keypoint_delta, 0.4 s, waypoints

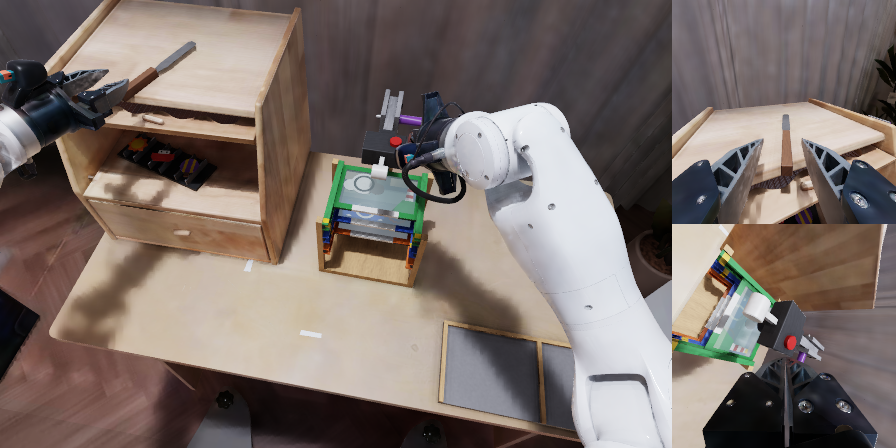R 132 516 505, -25 71 66, -24 -70 67, 0. L -360 452 578, 50 16 85, 86 0 -51, 43. Camera 861, 0 83 56, 100 0 0

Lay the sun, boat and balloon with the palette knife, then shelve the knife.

R500500500500500500500500500 L519522525503500497496500502
